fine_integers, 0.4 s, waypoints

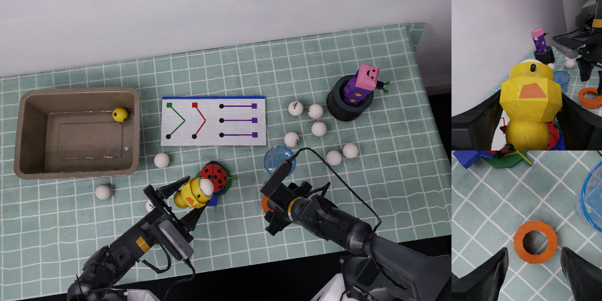R 187 -130 66, 20 18 -96, 67 -75 0, 56. L 226 61 202, 55 -82 -16, -81 -47 -36, 58. Camera 123 6 1002, 22 -3 -97, -14 -99 0
18695,-12953,6622,-28242,-10773,-3766,5571,22610,6057,20152,16666,-13424,17305,5840

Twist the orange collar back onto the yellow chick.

19526,-12360,2739,-28266,-10808,-3699,8086,22589,6066,20125,16664,-13436,17320,4828
